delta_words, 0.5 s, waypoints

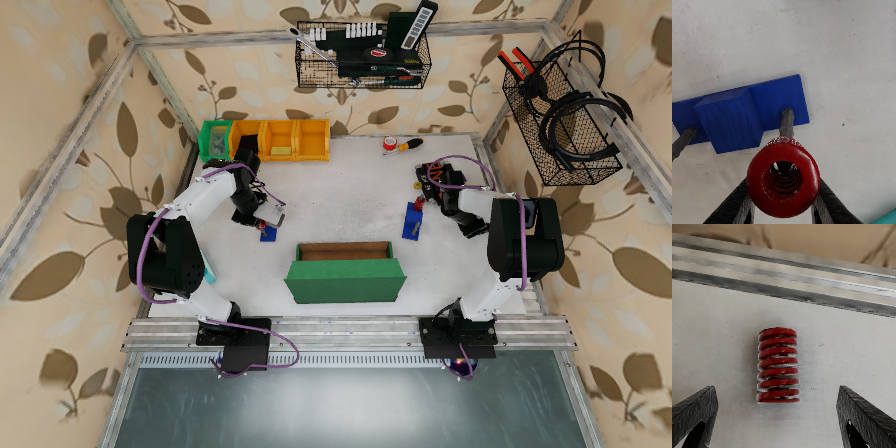R 421 779 426, 71 70 10, 18 -4 -98, 60. L -261 725 418, 0 100 5, -27 5 -96, 28. Camera 840, -3 87 49, 100 4 0

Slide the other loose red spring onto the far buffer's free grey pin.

R down 2 near 1 tipaway 0 L left 1 down 12 tipaway 0 close 28
